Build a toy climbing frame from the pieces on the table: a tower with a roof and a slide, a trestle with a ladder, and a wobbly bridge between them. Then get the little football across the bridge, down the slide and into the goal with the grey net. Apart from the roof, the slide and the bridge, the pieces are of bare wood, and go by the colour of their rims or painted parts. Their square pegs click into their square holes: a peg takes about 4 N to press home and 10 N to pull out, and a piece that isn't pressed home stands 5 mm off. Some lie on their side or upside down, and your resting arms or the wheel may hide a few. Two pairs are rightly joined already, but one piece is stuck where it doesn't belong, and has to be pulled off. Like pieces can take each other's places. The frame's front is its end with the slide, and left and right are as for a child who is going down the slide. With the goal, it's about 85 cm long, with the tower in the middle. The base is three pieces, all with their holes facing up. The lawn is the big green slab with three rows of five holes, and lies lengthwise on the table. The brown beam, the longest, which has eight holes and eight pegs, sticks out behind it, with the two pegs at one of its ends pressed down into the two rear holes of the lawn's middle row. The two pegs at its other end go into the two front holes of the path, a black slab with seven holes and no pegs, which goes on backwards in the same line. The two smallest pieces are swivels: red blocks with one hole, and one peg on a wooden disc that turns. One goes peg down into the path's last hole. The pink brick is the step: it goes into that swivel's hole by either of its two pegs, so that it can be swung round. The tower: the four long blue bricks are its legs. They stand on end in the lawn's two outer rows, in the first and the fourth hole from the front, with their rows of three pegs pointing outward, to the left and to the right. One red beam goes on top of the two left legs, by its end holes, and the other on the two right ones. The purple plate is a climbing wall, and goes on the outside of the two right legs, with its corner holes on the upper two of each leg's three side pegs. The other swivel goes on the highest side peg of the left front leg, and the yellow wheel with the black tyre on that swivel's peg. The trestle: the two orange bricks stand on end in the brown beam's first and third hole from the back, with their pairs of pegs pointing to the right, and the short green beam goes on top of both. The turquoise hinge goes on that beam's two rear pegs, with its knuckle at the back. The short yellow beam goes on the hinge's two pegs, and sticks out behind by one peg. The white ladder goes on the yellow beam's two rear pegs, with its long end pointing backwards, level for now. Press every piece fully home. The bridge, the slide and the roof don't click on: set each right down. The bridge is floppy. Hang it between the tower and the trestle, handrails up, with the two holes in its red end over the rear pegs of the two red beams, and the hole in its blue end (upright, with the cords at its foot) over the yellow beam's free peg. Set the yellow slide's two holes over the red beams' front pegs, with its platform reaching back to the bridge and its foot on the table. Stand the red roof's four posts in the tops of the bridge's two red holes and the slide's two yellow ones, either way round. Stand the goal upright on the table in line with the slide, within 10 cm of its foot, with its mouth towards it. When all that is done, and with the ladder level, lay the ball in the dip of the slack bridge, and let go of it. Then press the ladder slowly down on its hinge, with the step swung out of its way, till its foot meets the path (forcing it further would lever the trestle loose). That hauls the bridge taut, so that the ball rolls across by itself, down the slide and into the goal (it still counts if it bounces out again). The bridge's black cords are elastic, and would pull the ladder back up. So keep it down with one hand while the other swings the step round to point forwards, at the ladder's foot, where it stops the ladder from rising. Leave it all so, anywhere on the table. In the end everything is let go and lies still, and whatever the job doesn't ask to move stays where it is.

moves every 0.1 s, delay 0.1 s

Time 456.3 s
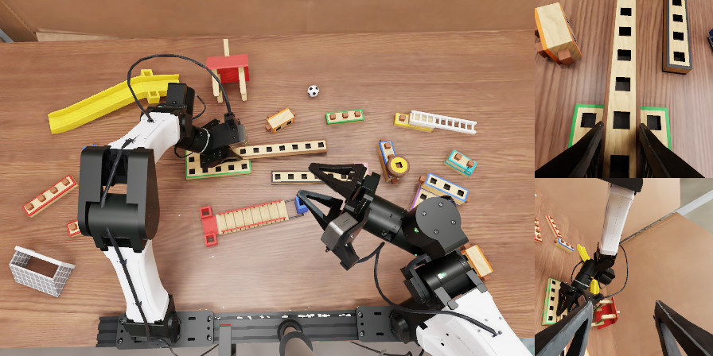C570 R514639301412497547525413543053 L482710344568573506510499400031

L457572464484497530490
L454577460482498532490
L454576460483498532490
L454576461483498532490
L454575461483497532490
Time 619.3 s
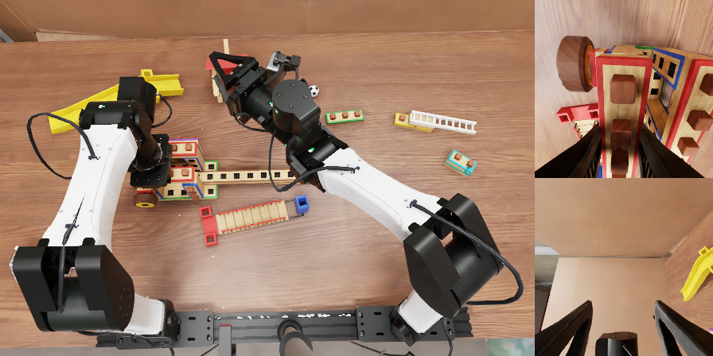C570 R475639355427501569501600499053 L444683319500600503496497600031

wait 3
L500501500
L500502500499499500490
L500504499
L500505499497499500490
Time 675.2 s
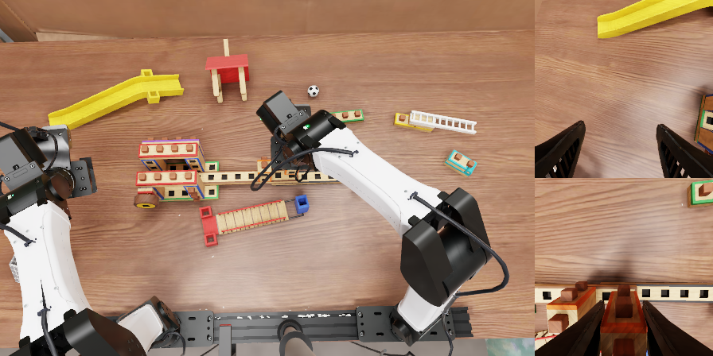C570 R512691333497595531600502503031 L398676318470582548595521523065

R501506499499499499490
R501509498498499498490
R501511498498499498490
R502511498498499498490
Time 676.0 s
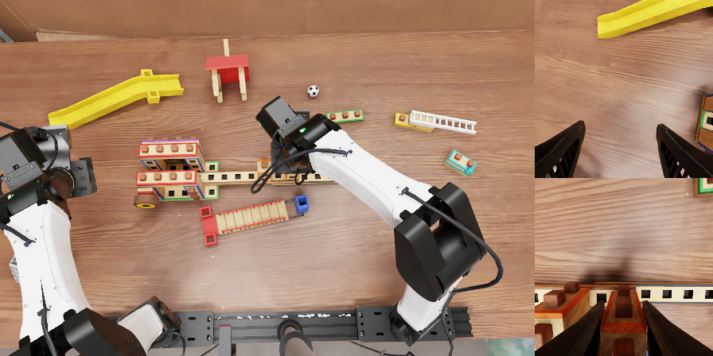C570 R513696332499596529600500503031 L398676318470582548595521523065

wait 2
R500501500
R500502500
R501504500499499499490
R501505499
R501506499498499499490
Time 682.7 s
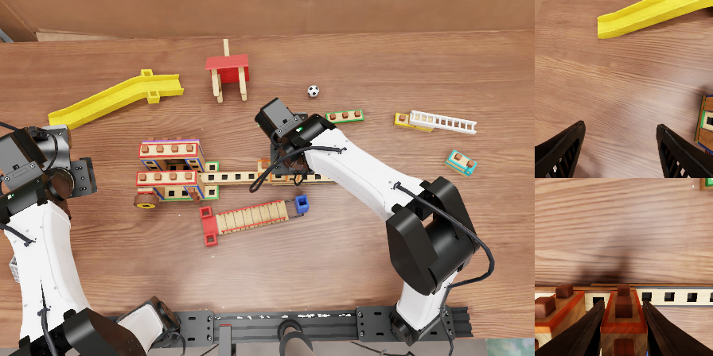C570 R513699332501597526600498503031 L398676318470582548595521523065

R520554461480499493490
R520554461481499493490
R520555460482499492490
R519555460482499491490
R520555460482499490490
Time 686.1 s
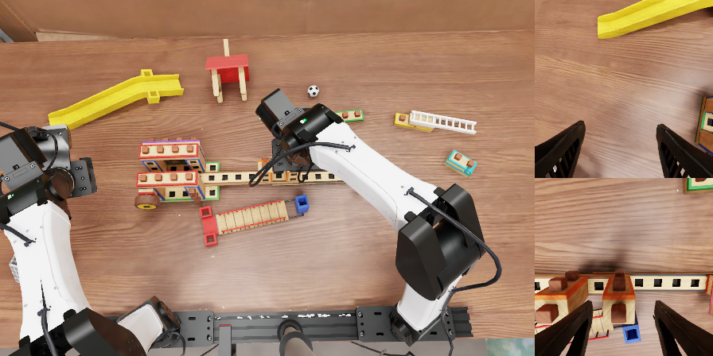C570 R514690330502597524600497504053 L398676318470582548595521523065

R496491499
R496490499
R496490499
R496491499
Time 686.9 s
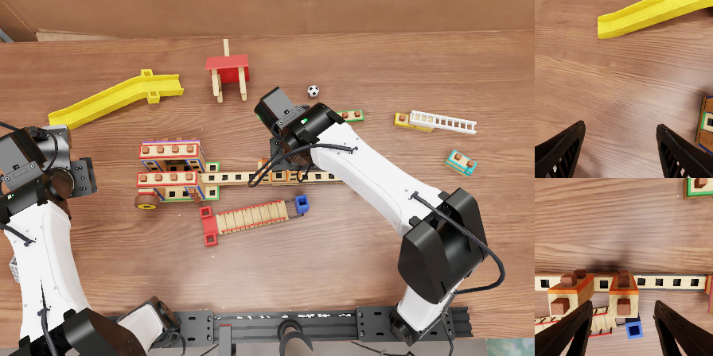C570 R513688330501597525600498505053 L398676318470582548595521523065

hold
R501497500498500500494
R502494501495500500494
R501488501491500500482
R501487501486501500484
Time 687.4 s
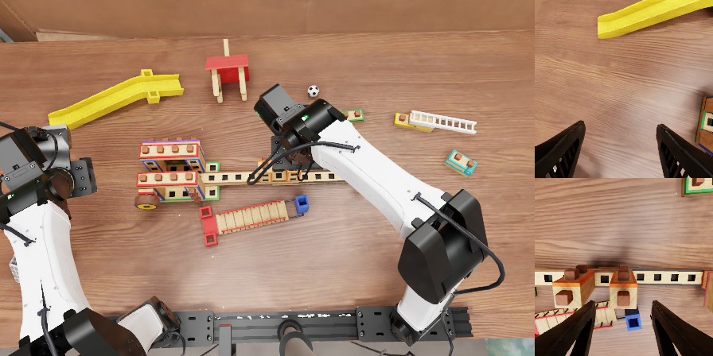C570 R513682328501598522600498505040 L398676318470582548595521523065

R500499502483501500482
R500511502482501500488
R499524501485500500492
R498530502489499500500
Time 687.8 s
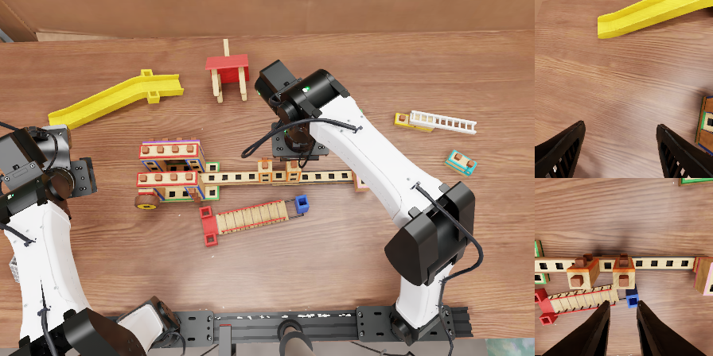C570 R513678328500600508600499503020 L398676318470582548595521523065

R500533501492499499500
R502534501494499499500
R504534500494499498500
R508533497493499496500
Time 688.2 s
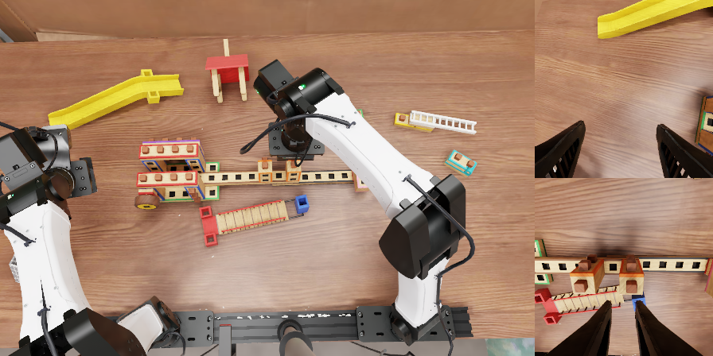C570 R511682329498600506600502503019 L398676318470582548595521523065

R508527498494499496500
R508526499494500496500
R507525499494500496500
R507524499494500496500
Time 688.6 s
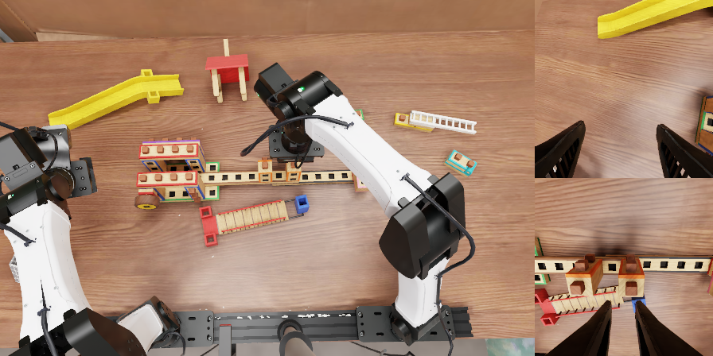C570 R511683328498600506600502504019 L398676318470582548595521523065

R507524499494500496500
R507524499495500496500
R507521499495499497500
R504512499497499498500
R502504500
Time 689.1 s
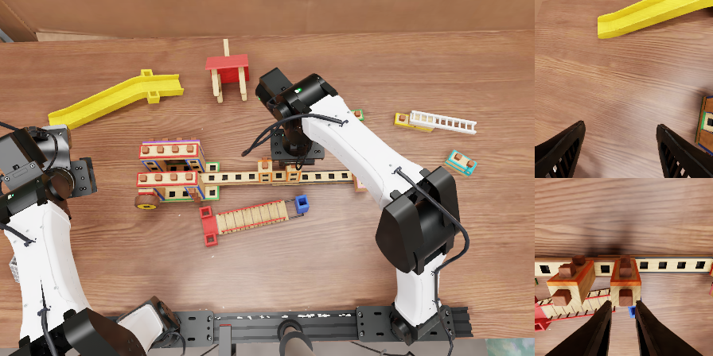C570 R513688328501600501600499503019 L398676318470582548595521523065

hold
hold
hold
hold
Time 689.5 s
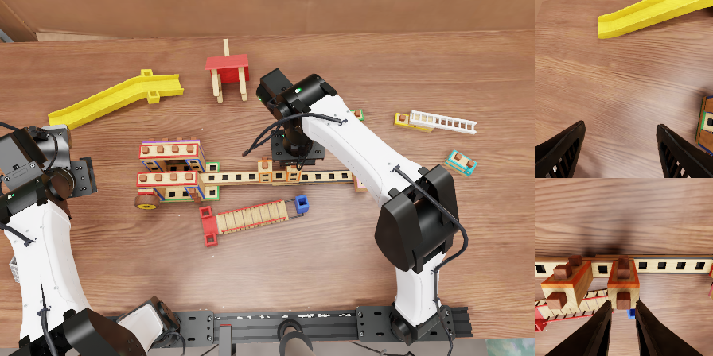C570 R513689328502600501600498504019 L398676318470582548595521523065

hold
R500500499
R500501499
R500502498
R499503497
R499504497
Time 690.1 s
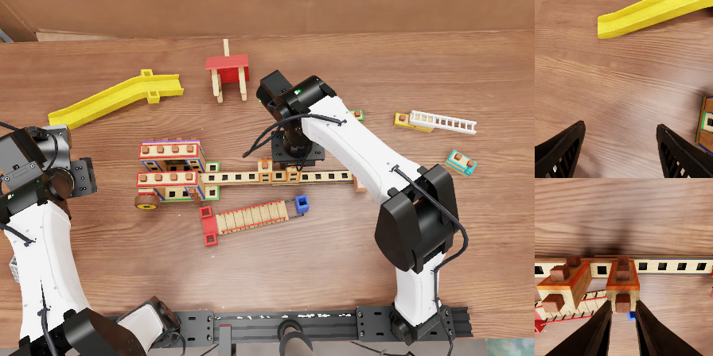C570 R514690328502600500600498504019 L398676318470582548595521523065

R499503498
R499502499
R500503499
R500504499
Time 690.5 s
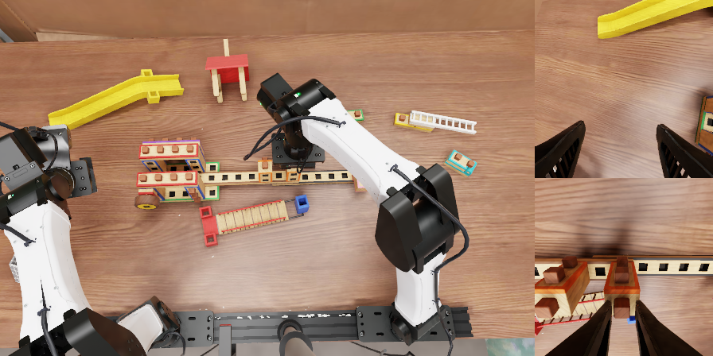C570 R514692328502600500600498504019 L398676318470582548595521523065

R500505499
R500505499
R500505499
R500505499
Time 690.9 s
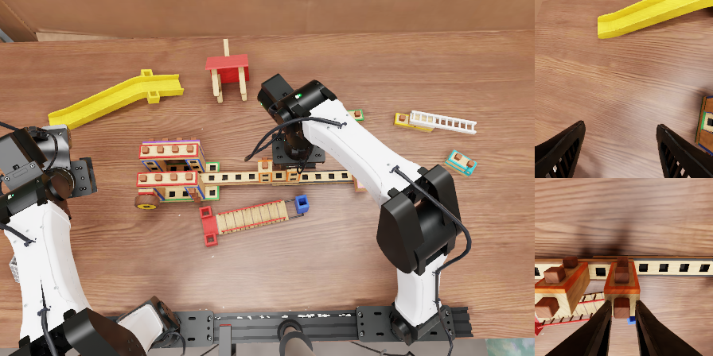C570 R514692328501600501600499504019 L398676318470582548595521523065

R500505499
R499505499
R499505499
R500505499
R500505499
R500506498
R500507498
R501511496498500499500
R502515494496500498500
R504520492494500496500
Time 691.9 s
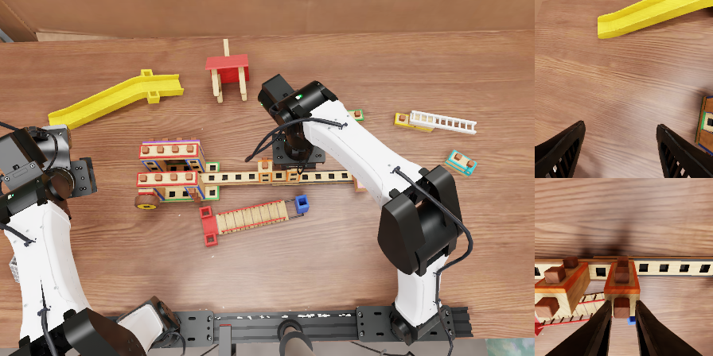C570 R514692328501600502600499504019 L398676318470582548595521523065

R506525490493500495500
R507530487491500494500
R509535485490500493500
R510538483489500493500
R511540483488500492500
R511539483488500492500
R510539483488500492500
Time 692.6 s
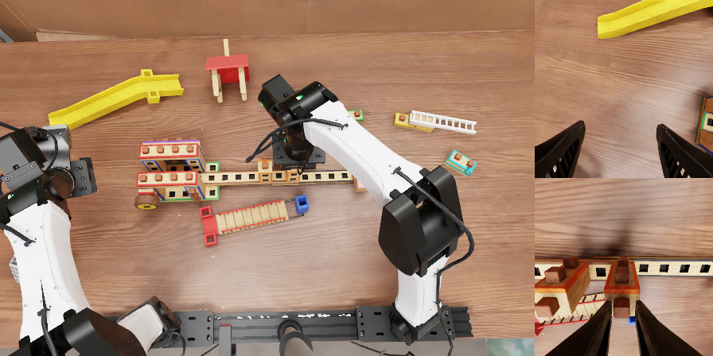C570 R514692328501600502600499504019 L398676318470582548595521523065

R510539483488500492500
R510539483488500492500
R506528488491500494500
R503518493495500497500
R501512496497500498500
R499506498498500499500
R499505499
R499505499499500500500
R499505499
R499505499
R499505499
R499505499
R499505499
R499505499
R499505498
R498505498
R499501499
R500497500501500501500
R500491500
R500485499
R500478499
R498471501
R497468504502500502500
R497471505
R497479506503500501500
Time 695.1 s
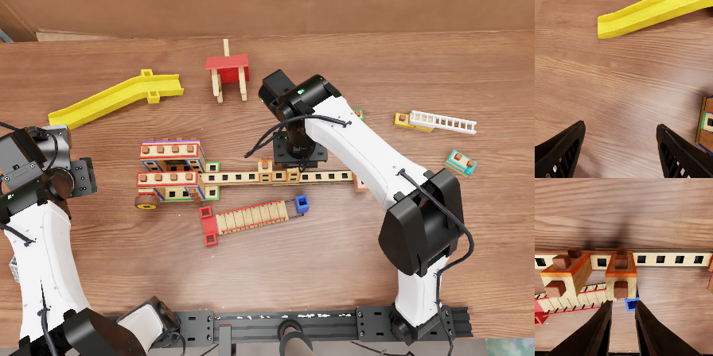C570 R514685326501600500600499504019 L398676318470582548595521523065

R498487505
R497490505
R498492504
R498493504
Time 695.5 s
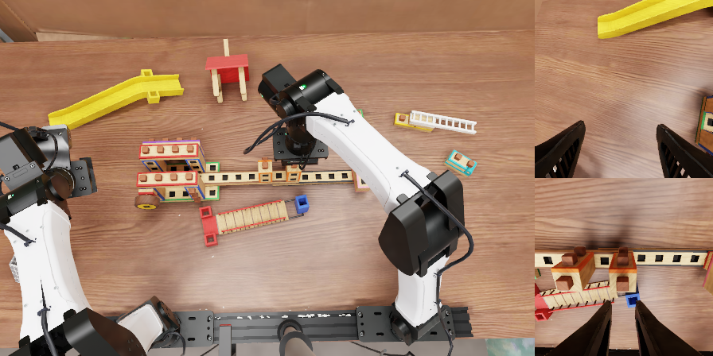C570 R514684327500600500600500504019 L398676318470582548595521523065

R498493504
R498494503
R499497502
hold
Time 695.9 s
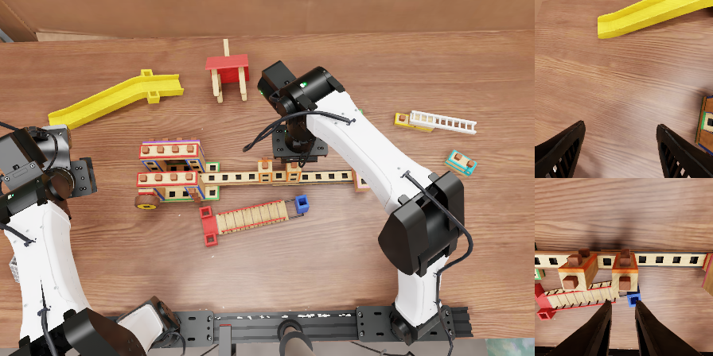C570 R513682327499600502600501504019 L398676318470582548595521523065

hold
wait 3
R504499507499494501505
R508498512498489503505
R513500523498475507514
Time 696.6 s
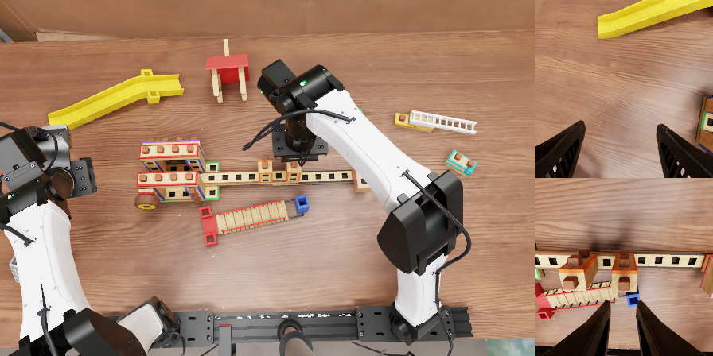C570 R514682329500600501600500507023 L398676318470582548595521523065

R516501529497464510511
R517505532497452514514
R515509532499445516509
R515513532502440519512
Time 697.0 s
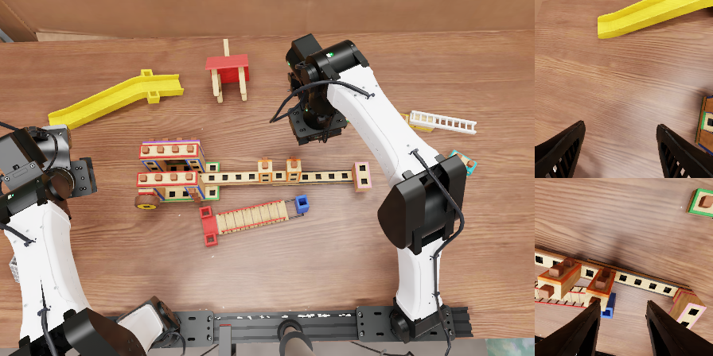C570 R523683342491600497591509541043 L398676318470582548595521523065

R514514532505438520509
R515516533509437522513
R516518533513438524509
R519522533517439525511
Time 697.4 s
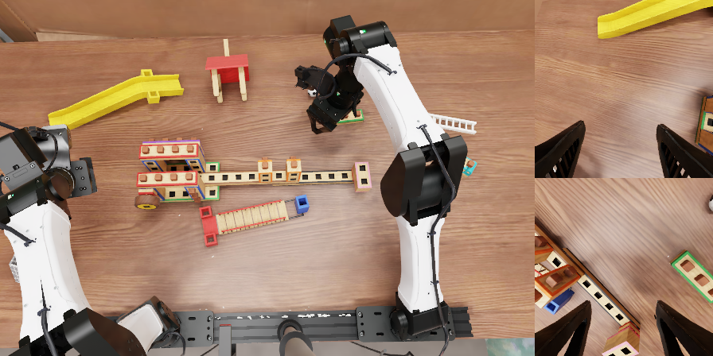C570 R532689353479598494559518579057 L398676318470582548595521523065

R520524534520441525507
R518526532520450524505
R516527529520458522500
R507520519514471518500
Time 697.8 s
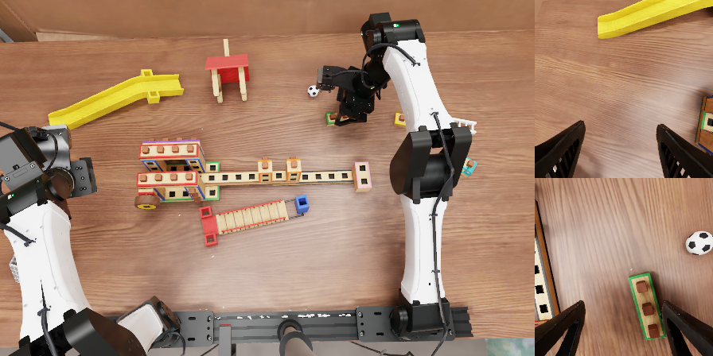C570 R543699366463593494510510599067 L398676318470582548595521523065

R501512513511481515500
R495502507507489511500
R491497502504493509500
R490496502502496507500
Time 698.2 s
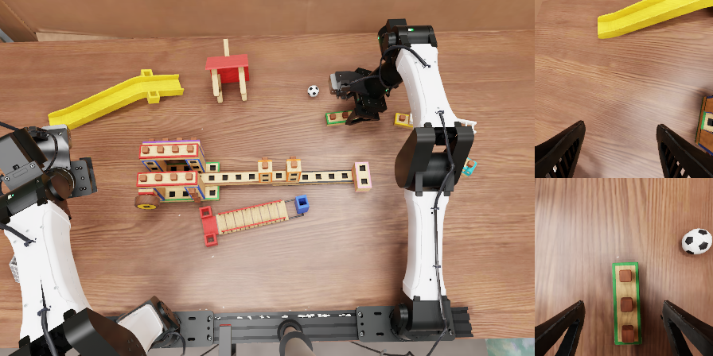C570 R547704370454589495491500600067 L398676318470582548595521523065

R491498501501497506500
R492500500500498505500
R492500498500499505500
R493500498499499504500
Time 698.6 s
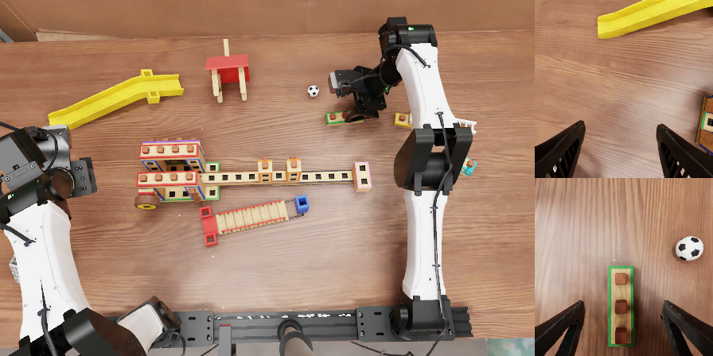C570 R546704371453588496489498599067 L398676318470582548595521523065

R495500497498500503500
R497497499
R498499501
hold
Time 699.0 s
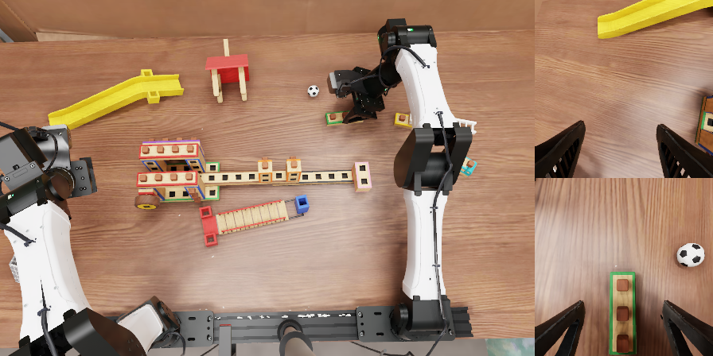C570 R545704370450586495489499599067 L398676318470582548595521523065

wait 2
R497502500
R494504499500499499500
R492511497
R490516495
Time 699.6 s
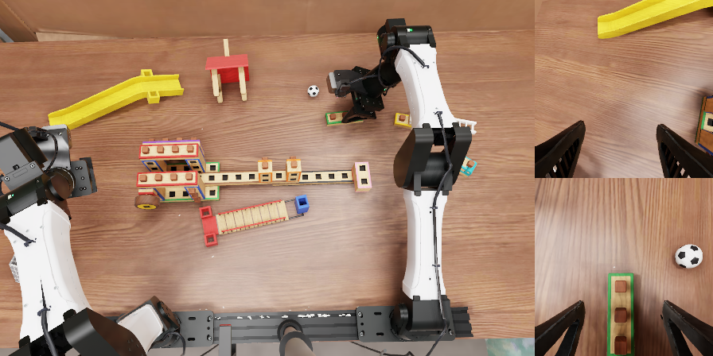C570 R544705371450586496488498599067 L398676318470582548595521523065

R490517493
R491511495
R493503497
R495497499
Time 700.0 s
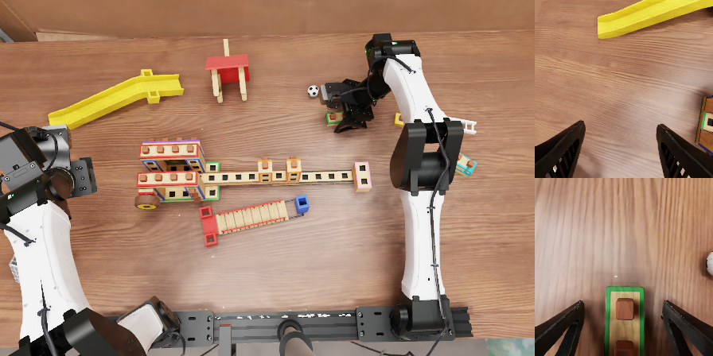C570 R541715370449586493487500599067 L398676318470582548595521523065

R495497498
R496498497
R497498496
R497498496
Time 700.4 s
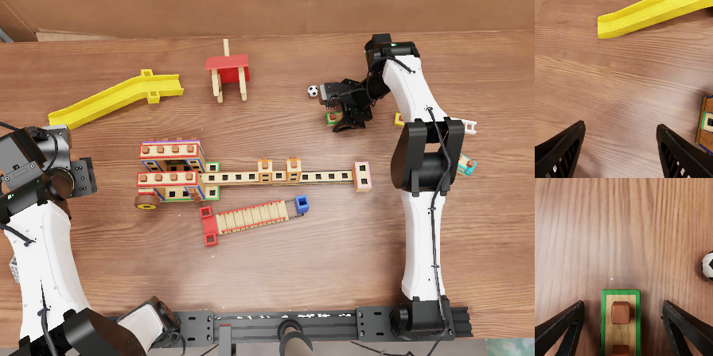C570 R541715370449586495488499599067 L398676318470582548595521523065

R497498496
R497498496
R497498496
R497498496
R498498496500499498460
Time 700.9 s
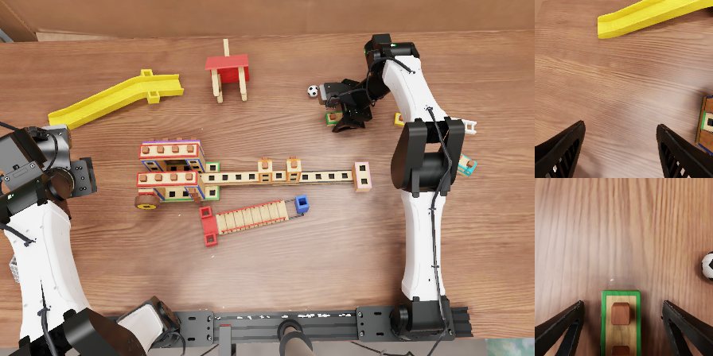C570 R540715370449586495488499599067 L398676318470582548595521523065

R499498497500500498460
R502498498500500498460
R503498499500500498469
R503498500500500498470
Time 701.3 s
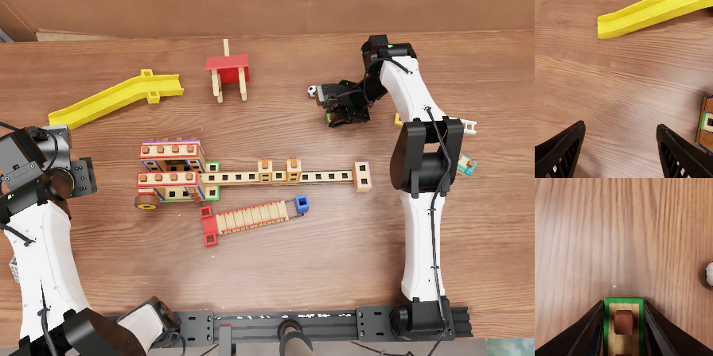C570 R539715369449586494487499599031 L398676318470582548595521523065

R503498501501500498470
R503498501
R503498501
R503498500
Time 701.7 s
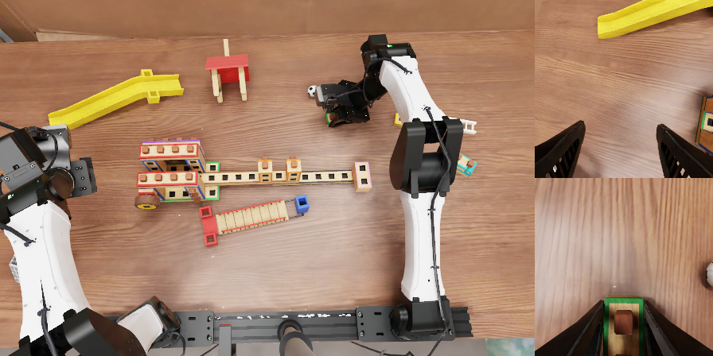C570 R539715369450586494487499599031 L398676318470582548595521523065

R503498501
R502498501
R501498501
R501498501
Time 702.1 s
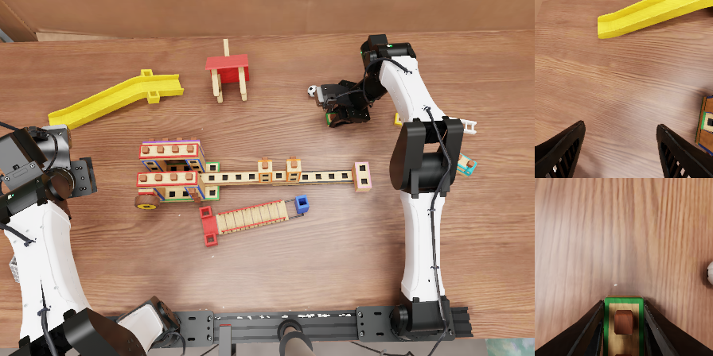C570 R540715369451587494487499599031 L398676318470582548595521523065

R501498501
R501498501
R501498501
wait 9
R500497501
R500496501501500500490
R503486502
R505476502
R498462499
R490451499505500500490
R473445488506501499490
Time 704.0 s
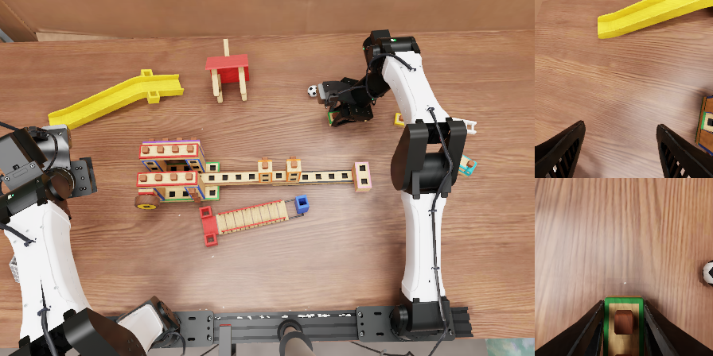C570 R540708367451587492487502599031 L398676318470582548595521523065

R459442479507503499490
R443448464505504500490
R437458454501506501490
R440469448498509502490
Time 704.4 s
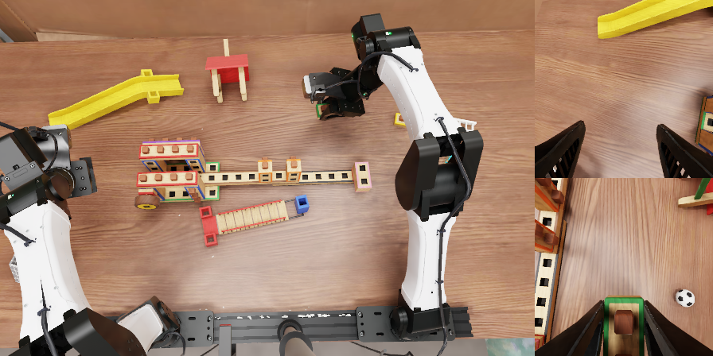C570 R527688359451587501488492599031 L398676318470582548595521523065

R443474446497511502490
R447479445497510503490
R449483445498509504490
R459495455498506503490
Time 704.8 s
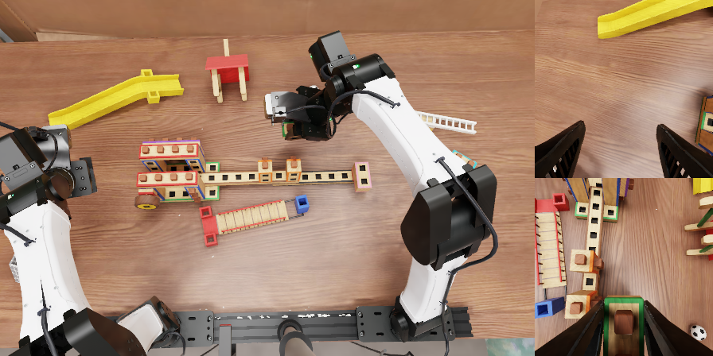C570 R505676338447584508494487599031 L398676318470582548595521523065

R469506464497504502490
R482519480495504499490
R491527490493503497490
R495524498494502496490
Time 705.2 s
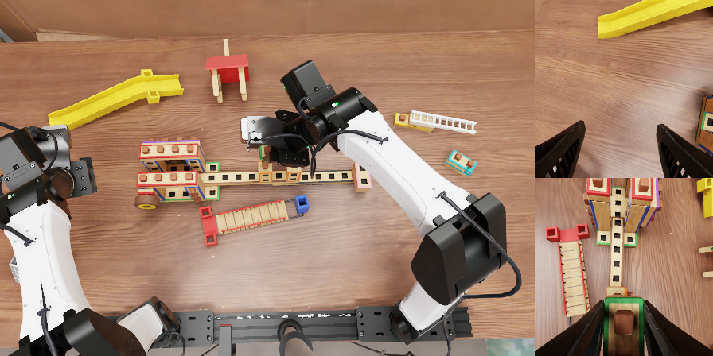C570 R498677328446584507497490599031 L398676318470582548595521523065

R496522501495501497490
R496521501496500497490
R495521501496500497490
R495521501496499497490
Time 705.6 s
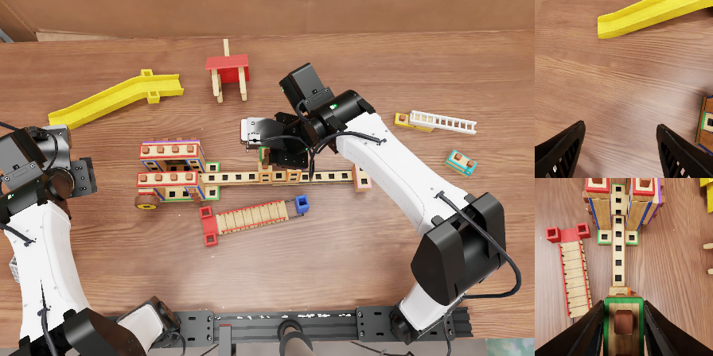C570 R498677328446584507498490599031 L398676318470582548595521523065

R495521501496499497490
R495521501496499497490
R495520501496499497490
R496515501497499498490
R497507501
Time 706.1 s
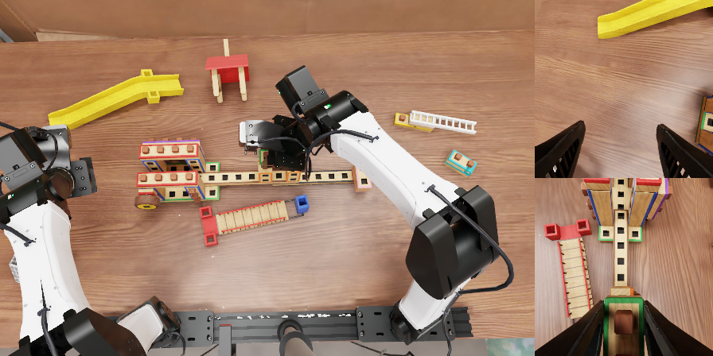C570 R497682328448586503497494600031 L398676318470582548595521523065

R498500502
R498499501
R499499501
R499499501
R499499501
R499499501
R499498501
R499498501
R499498501
R499498501
R499498501
hold
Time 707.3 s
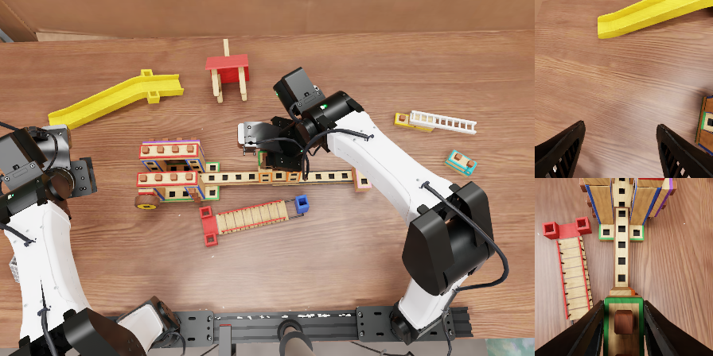C570 R497683328448585503497494600031 L398676318470582548595521523065

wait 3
R500501500
R500503500
R501506500499500500490
R501510499498500499490
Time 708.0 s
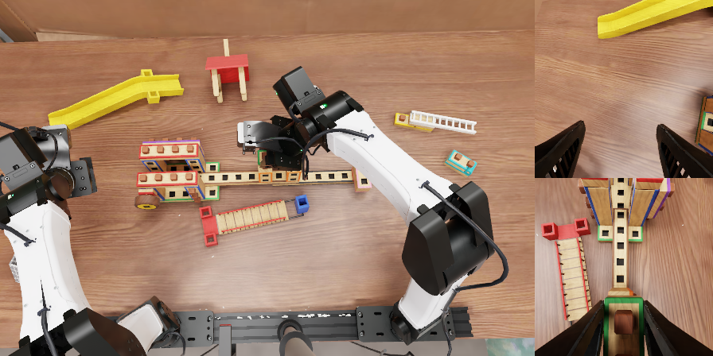C570 R496683328448585504497494600031 L398676318470582548595521523065

R502514498496501499490
R503515498496501499490
R503513497496500499490
R504512496496500499490
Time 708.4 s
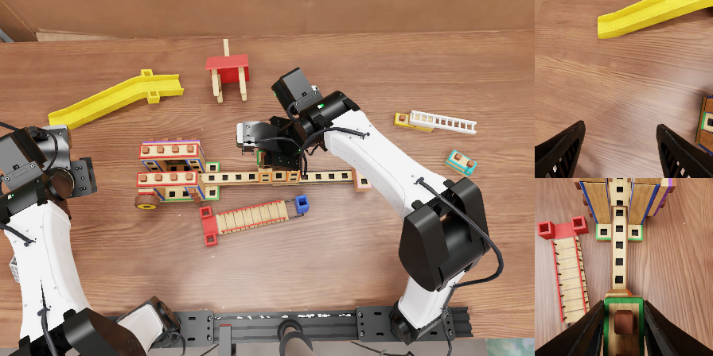C570 R496685329448586503497495600031 L398676318470582548595521523065

R504510496497501499490
R504507496497501499490
R504507496
R504507495497500499490
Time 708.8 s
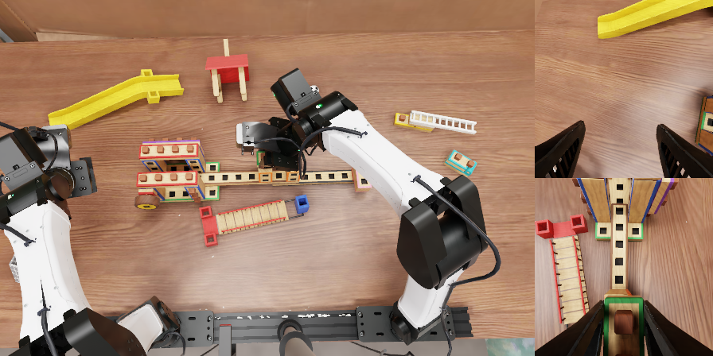C570 R496686329449586502497495600031 L398676318470582548595521523065

R504507495497500499490
R504506496
R504506496
R504505496
R503503497
R501501498
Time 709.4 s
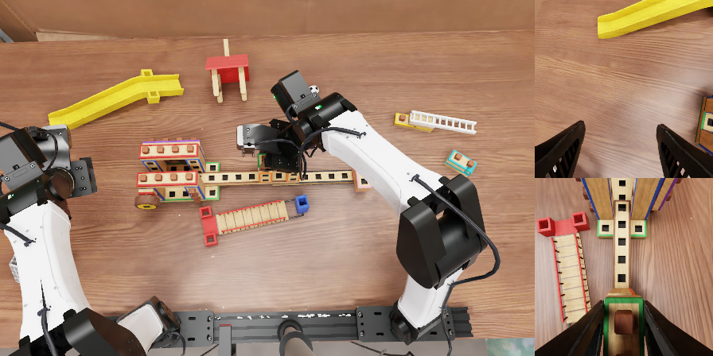C570 R496687328449586501497497600031 L398676318470582548595521523065

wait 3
R500501500
hold
R500503500
R500504501499500499490
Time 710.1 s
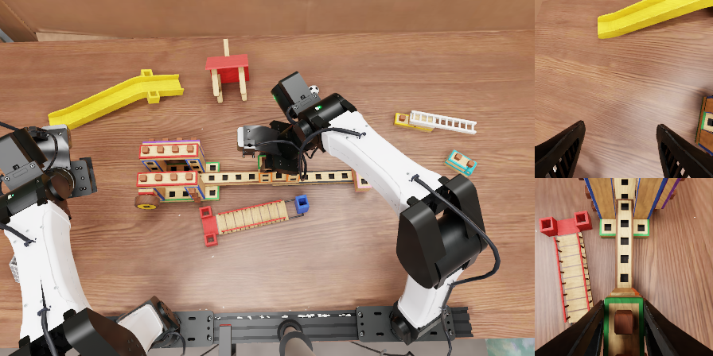C570 R497688327450586500497498600031 L398676318470582548595521523065

R500506501
R500506501
R500505502
R500506502499500499490
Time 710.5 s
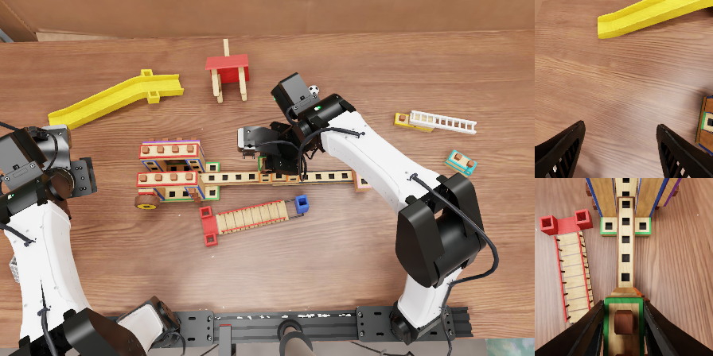C570 R497689327450586499497499600031 L398676318470582548595521523065

R500505501
R499505501
R500505502
R500505502
R500505503
